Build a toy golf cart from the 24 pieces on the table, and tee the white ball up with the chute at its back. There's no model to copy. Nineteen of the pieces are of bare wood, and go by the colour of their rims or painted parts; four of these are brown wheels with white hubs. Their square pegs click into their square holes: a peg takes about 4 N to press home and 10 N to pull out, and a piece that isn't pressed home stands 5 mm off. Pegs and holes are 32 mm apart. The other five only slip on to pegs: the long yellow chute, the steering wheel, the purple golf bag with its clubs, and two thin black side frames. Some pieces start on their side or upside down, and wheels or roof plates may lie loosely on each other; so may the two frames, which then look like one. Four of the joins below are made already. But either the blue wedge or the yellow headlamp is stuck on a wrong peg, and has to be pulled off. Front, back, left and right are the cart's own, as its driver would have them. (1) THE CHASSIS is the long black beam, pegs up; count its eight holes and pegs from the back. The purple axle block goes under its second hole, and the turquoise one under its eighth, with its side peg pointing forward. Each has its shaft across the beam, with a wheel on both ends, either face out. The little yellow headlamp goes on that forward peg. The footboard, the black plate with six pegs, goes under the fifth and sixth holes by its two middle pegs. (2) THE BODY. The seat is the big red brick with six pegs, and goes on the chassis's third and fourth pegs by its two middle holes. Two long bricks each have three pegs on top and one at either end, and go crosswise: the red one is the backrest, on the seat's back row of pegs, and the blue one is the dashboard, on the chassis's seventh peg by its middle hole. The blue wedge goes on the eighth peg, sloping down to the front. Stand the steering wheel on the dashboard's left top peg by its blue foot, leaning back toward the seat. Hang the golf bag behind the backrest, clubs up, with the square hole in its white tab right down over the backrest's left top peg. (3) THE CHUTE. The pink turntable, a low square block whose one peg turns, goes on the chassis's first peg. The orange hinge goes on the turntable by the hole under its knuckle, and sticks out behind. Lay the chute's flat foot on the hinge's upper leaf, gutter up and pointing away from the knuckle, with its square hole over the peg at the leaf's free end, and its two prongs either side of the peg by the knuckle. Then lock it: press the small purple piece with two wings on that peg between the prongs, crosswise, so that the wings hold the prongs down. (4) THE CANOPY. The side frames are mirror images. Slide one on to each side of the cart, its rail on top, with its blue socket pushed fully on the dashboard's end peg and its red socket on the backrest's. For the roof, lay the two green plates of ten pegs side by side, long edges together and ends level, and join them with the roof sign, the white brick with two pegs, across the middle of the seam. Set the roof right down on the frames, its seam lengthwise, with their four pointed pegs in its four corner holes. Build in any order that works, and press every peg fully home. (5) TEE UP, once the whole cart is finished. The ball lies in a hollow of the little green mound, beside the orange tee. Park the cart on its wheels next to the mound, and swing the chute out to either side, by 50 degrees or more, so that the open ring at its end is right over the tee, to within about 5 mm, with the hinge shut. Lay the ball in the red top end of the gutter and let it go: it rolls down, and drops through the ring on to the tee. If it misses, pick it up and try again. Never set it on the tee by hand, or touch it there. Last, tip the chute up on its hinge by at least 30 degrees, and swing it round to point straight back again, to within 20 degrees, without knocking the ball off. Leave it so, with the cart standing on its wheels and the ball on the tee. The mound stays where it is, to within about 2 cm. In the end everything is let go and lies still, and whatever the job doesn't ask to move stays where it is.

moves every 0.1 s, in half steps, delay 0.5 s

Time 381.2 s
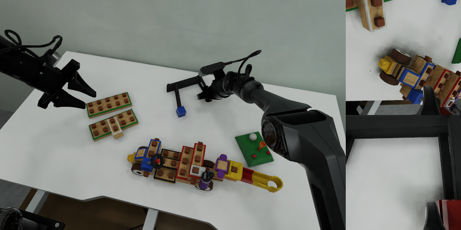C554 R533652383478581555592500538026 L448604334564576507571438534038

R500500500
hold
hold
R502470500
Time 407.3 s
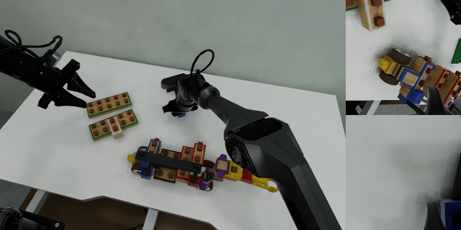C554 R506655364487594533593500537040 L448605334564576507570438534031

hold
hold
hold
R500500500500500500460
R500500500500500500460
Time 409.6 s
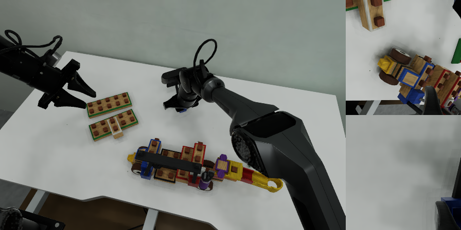C554 R508642360485594529591502541026 L448605334564576507570438534035

R514424450510478520490 L578448523512508479500
R516436448508478519490 L583458526512508477500
R516442448508478517490 L585468527511508475500
R518442449508478517490 L586476529511508475500
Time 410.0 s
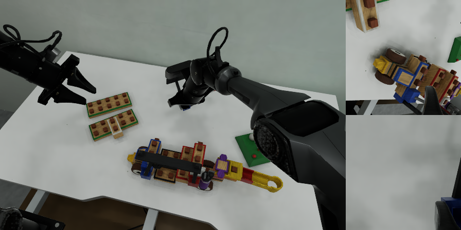C554 R511631352477593527587507549026 L450600336566574507569435533035

R512460467506486511490 L557486521509504484500
R512462461505484513490 L558490525511504485500
R514460448503480514490 L567492529513506483500
R520452437501476516490 L581492535514506479500
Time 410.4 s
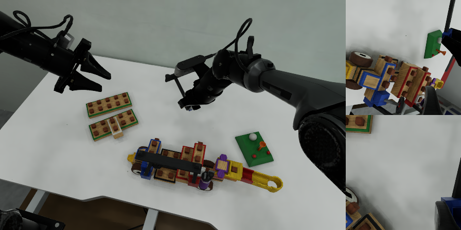C554 R514619342462589525577516562026 L465592341577563508560424524035

R511464455502484512490 L558494525511504483500
R513464452503482514490 L558498525511504483500
R515464442503480516490 L567502527513504483500
R518460437502476518490 L573502530512506481500
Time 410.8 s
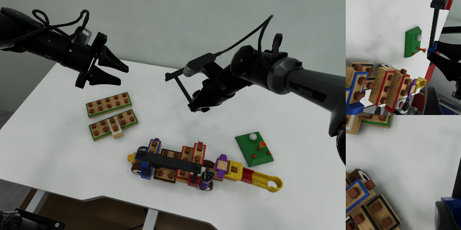C554 R517613336453585523569519570026 L475591345583555508553417518035

R512466451501482514490 L558502523509504486500
R504480471500490508490 L546506517508502490500
R499490484 L541510512507500493500
R498496490 L539512510505500495500
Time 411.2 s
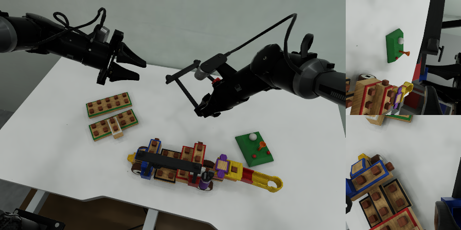C554 R519608329446582519561523576026 L484591348588547507546412513035

R498496492 L535512509
R498496492 L528508509504500497500
R498496492 L524508505
R499496494 L522506506
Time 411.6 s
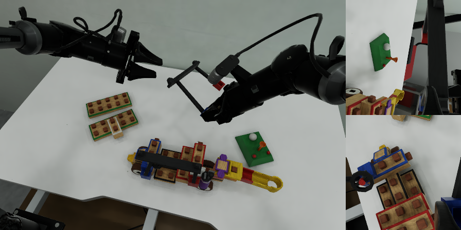C554 R521604324441579515554525580026 L493593351591540507539408508035

R499498496 L520506506504500497500
L519506504
L517504505
L515502503
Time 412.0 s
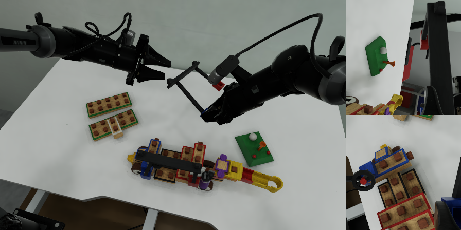C554 R521604323440579515554526580026 L498595352592538507537408507035

L509500502
L506500501
L504498501
L504498501
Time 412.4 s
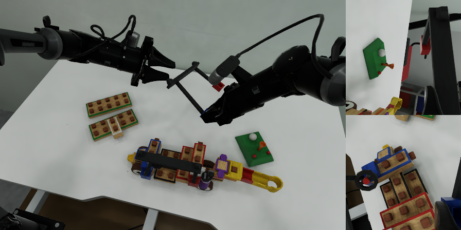C554 R521604323440578515553526580026 L500596353593537506536407506035

L504500501
hold
hold
hold
hold
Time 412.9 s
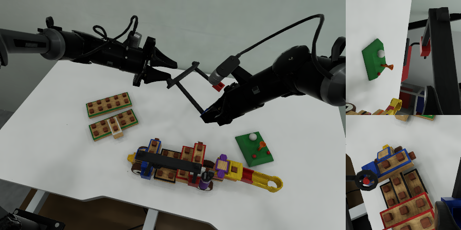C554 R521604323440578515553526580026 L501596353593537507536407506035

hold
L515504501
L525510501
L531514500498500498500
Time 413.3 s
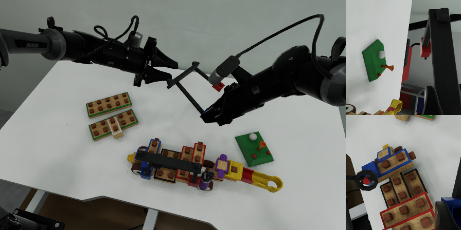C554 R521604323440578515553526580026 L501596353593537507537407506035

L527514501
L523512501
L519510502
L517508503
L515508503
L515508501
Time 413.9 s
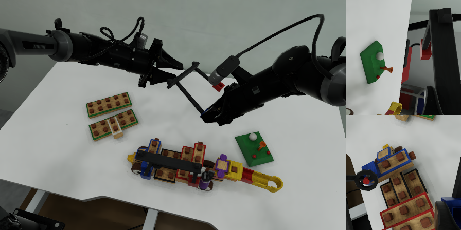C554 R521604323440578515553526580026 L505598353593536507536407506035

L512506500
L506504501
hold
hold
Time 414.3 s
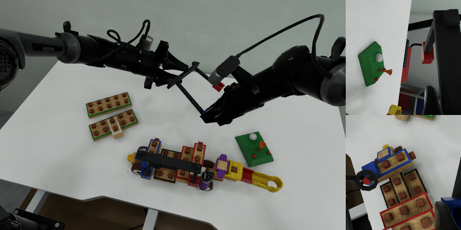C554 R521604323440578515553526580026 L509599353593536507536407506035

hold
hold
L500502500500500500464
L500502500500500500464
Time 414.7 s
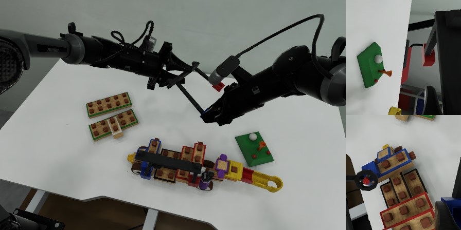C554 R521604323440578515553526580026 L510600353593536507536407506035

L500500500500500500479
L500500500500500500480
L500500500500500500480
hold
hold
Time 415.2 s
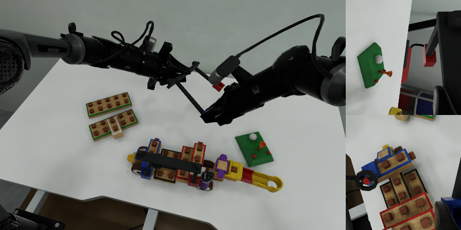C554 R521603323440578515553526580026 L510600353593537507536407506021

hold
hold
R500500500500500500514
R500500500500500500511
R500500500500500500508
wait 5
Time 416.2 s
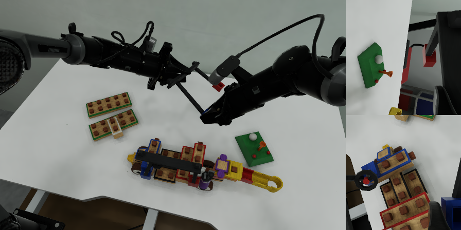C554 R521603323440578515553526580036 L510600354593537507536407506021

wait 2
R517478494 L475484505502496502490
R533456491 L449470512506490501490
R531462492 L453472510506492501490
R534470489496506501500 L440470508513492503490
R538476488492514502500 L433466503520494508490
R544478485488518502500 L427462501526494509490
R550488477480524504500 L425462501533498514490
R556498472476530505500 L426466497540502518490
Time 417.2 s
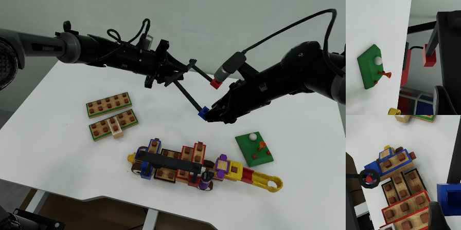C554 R524598322439578515553526581036 L506597355593536511536407506021

R559504470473536506500 L437474490544506524490
R561506471473538508500 L446482487544510526490
R561508471473538510500 L456488485542514526490
R559508471473538510500 L462494483542516526490
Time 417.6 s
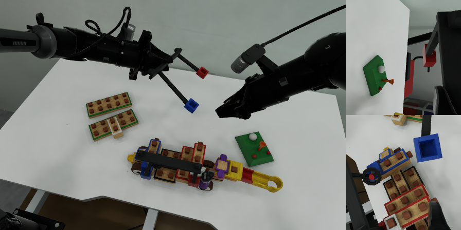C554 R530594320438577518560531574036 L495590357591537519538408496021

R558508472471538510500 L467498480540518526490
R556510472472538512500 L471500479541518528490
R556512472472538512500 L475502479541520528490
R555514470474538511500 L479504478538522527490
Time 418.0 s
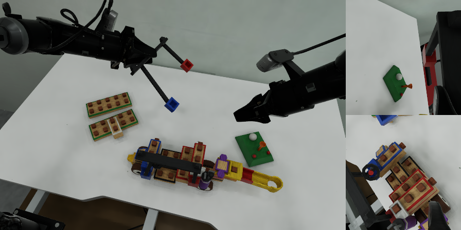C554 R541594316439577520572542555036 L487586355588542524548417472021

R556520472474538511500 L483508477536524527490
R558524472474538511500 L487510476536524527490
R554540473474536511500 L493514475534526528490
R550556473476534511500 L495516475534528526490
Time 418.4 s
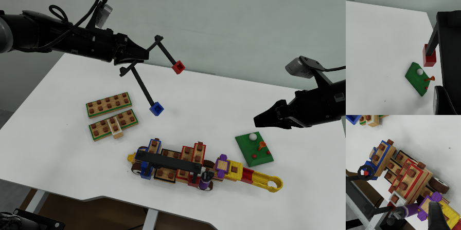C554 R552595311440577523579554528036 L483584352584548525553435446021

R531548481483524508500 L498514480522520518490
R517532492489514504500 L502514479522522518490
R508516500494506501500 L505516476524526520490
R504510501 L512522471529532523490
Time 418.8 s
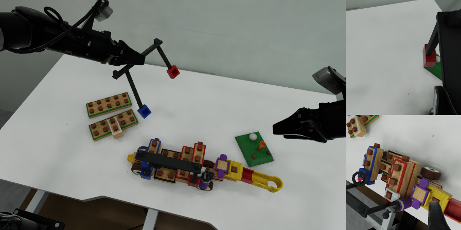C554 R561599307441576526580560504036 L481585349580555523552455427021

R504510501 L514526469530536525490
R504510501 L518530468527538523490
R504508501 L522532467525538523490
R502504502 L528538468525540521490
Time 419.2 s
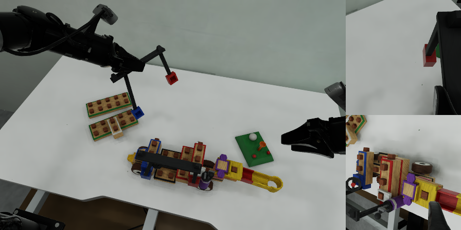C554 R564603305441576526578562496036 L482587347579558520546468417021

L534546468522540520490
L543554471518542519490
L549556470516544519490
L554558473511542516490
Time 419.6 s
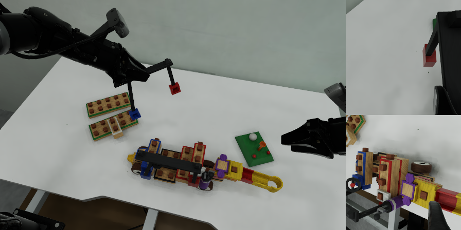C554 R564604305441576525578562494036 L485590342575564514529486405021

L554558475509536513490
L547552480506528511490
L534540487504520507490
L523530485503514505490
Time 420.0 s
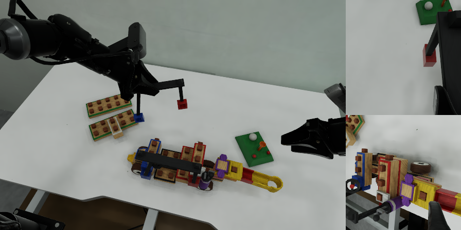C554 R564604305441576525578562493036 L494599335570571501502499400021

L517524482501510506490
L514522479501508506490
L511522482501506504490
L507522484499506504490
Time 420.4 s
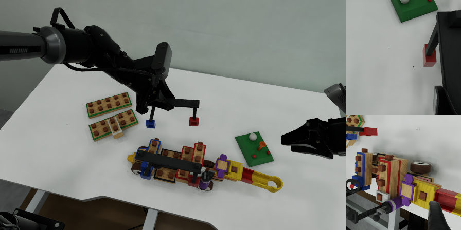C554 R564604305441576525578562493036 L502606331567574492486501401021

L505522485499504504490
L505520485
L505520485499504504490
L505520485
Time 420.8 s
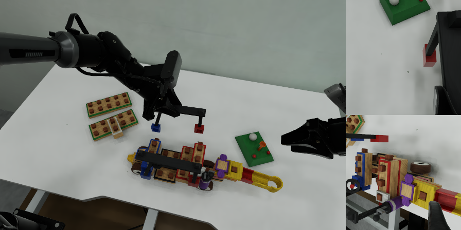C554 R564604305441576525578562493036 L505608329566575489482502402021

L502516487
L498512492
L497510495
L497510496
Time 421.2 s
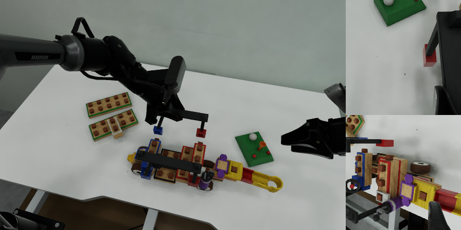C554 R564604305441576525578562493036 L506610327564576488479502402021

L497510496
L497508496
L497508496
L499506496
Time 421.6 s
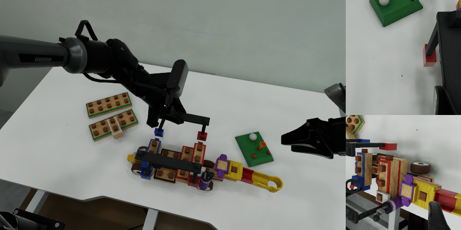C554 R564604305441576526578562493036 L507611326564576487478502402021

hold
hold
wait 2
L499500496
L498500490
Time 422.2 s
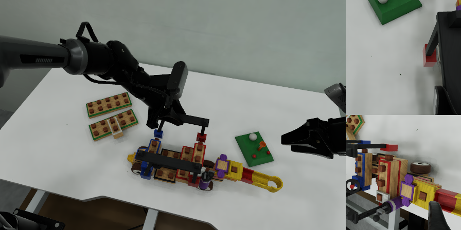C554 R564604305441576526578562493036 L506612325563576487478501402021

L498498490
L500496492
L501490496
L502488500
L502488500
L502488500
L502488500
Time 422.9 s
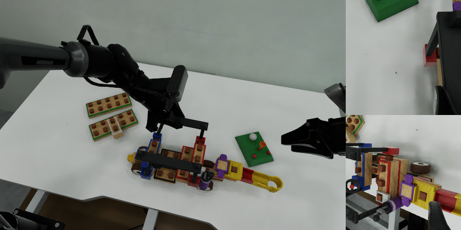C554 R564604305441576526578562493036 L506614324562577486478500402021

L502490500
L502494500
hold
hold
hold
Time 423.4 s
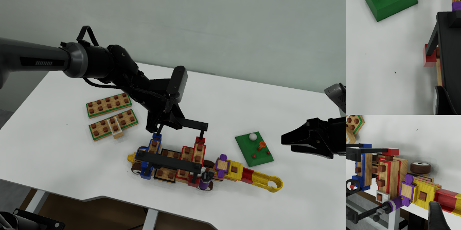C554 R564604305441576526578562493036 L506613324563577487479500402021

hold
L499500496
L499498494
L498500492
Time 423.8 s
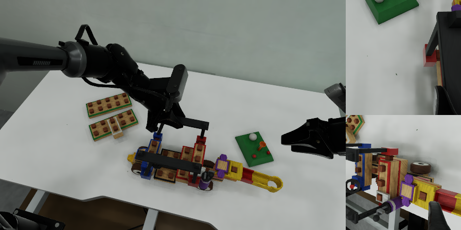C554 R564604305441576526578562493036 L506612323563576487479501402021

L498500490
L499500494
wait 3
L498502492496500501490
L497504484494502499490
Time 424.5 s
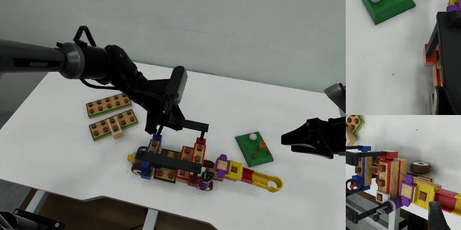C554 R564604305441576526578562493036 L506612322563576486478500402021

L496504482494502499490
L498506482494500501490
L498506482492498502490
L498506482492504502490
L499506484492510502490
L500504490494506501490
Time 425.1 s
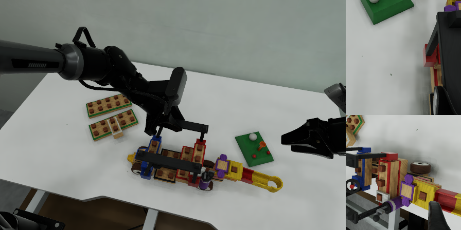C554 R564604305441576526578562493036 L506612321563576486479500402021

L499502496496504501490
L498500500498500500490
L498500502
hold
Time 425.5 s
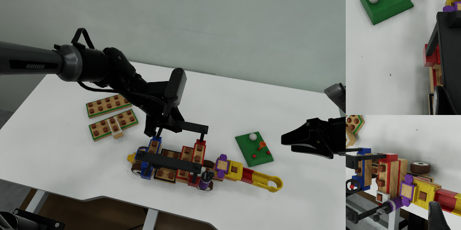C554 R564604305441576526578562493036 L506612321564576486479500402021

hold
hold
hold
L500500500500500500514
L500500500500500500511
L500500500500500500508
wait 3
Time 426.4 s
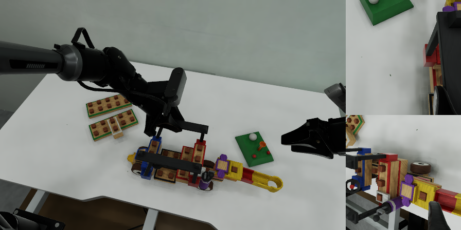C554 R564604305441576526578562493036 L506612321564576486479500402027

hold
hold
hold
hold
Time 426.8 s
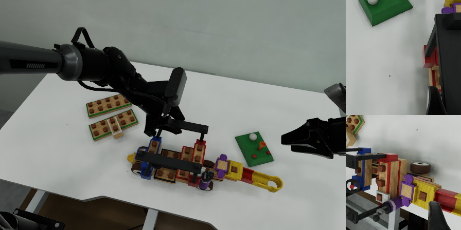C554 R564604305441576525578562493036 L506612320564576486478500402031

L480480504500500500540
L463460508500500500540
L447430511499496504532
L440408514499490506513
L431432520498480513500
L421466524497474517500
L433494520497476515500
L433514520497476515500
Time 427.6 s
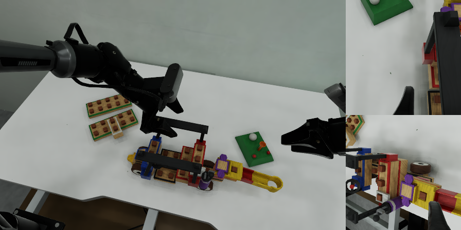C554 R564604305441576525578562493036 L500605322564576487480500402075

L426526519495474515500
L433528520497476515500
L431534524499474515500
L430540527501474514500
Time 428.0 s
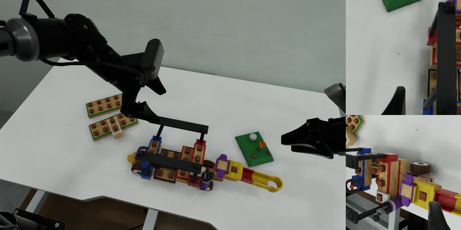C554 R564604305441577525578562493036 L489598327560580495494498400077

L432544526501474514500
L432548526501474516500
L432552526499474516500
L434556526499474515500
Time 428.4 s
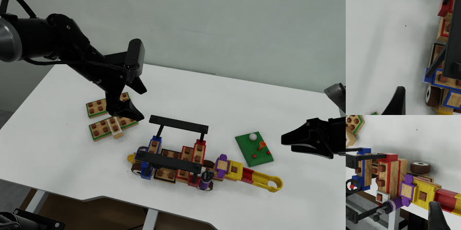C554 R564604305441577525578562493036 L479603330554584500507495400077

L435564523499476515500
L437570523499476515500
L439570521499478515500
L445574519498480513500
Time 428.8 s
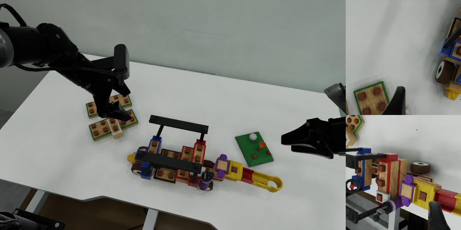C554 R564604305441577525578562493036 L469608333547588507520496402077

L448578517498482511500
L454576514498484511500
L469554508500488508500
L481546506499492504500
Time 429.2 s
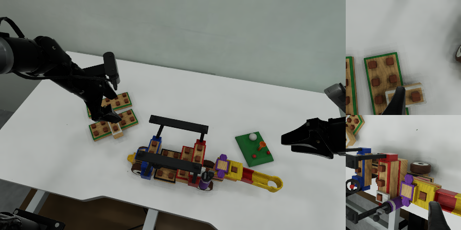C554 R564604305441577525578562493036 L458620337539591512535498406077

L487542505500494502500
L488544502
L488538500498496502500
L490532500
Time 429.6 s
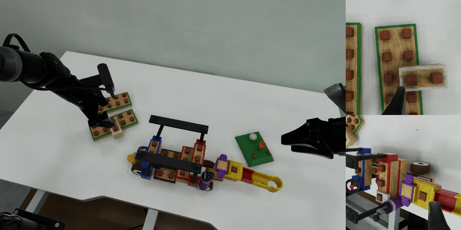C554 R564604305441577525578562493036 L452629339533593514542499409077

L491528498
L491526498500498502500
L491526498
L491526498
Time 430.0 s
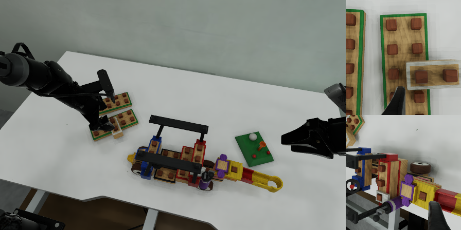C554 R564604305441577525578562493036 L451635340533593515544499410077

L493522497498498502500
L495516495
L495512495
L497510495
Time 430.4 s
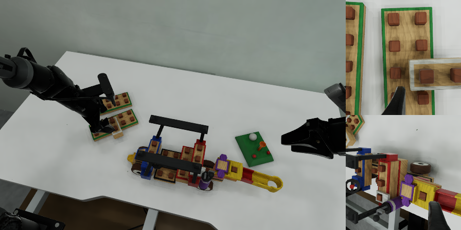C554 R564604305441577525578562493036 L450639341532593516545500411077

L497508495
L497508495
L497506496
L499504496
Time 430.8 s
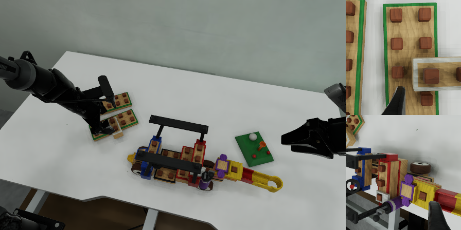C554 R564604305441577525578562493036 L449640341531594516546500411077

hold
hold
hold
hold
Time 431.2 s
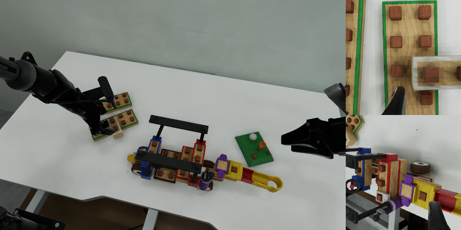C554 R564604305441577525578562493036 L449641341531594515546499411077

L505514505
L511526506
L512528508
L512524510
L513518512
L513514512
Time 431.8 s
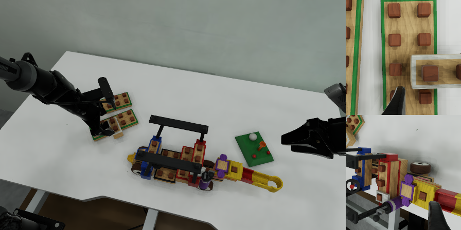C554 R564604305441577525578562493036 L449642340531594515546499411077

L511512512
L511512512
L511512512
L511508512
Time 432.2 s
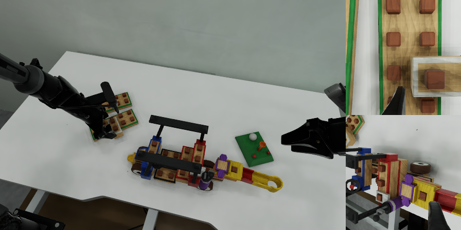C554 R564604305441577525578562493036 L450647340530594515547499412077

L508502511
L506498509
L506496509
L506496509
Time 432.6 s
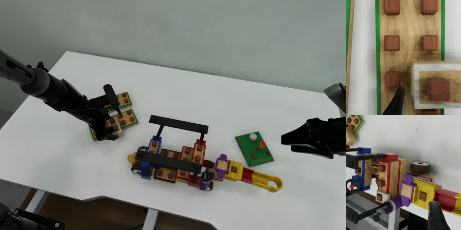C554 R564604305441577525578562493036 L451650341530594515547499412077

L506496507
L503496505
L503498504
hold
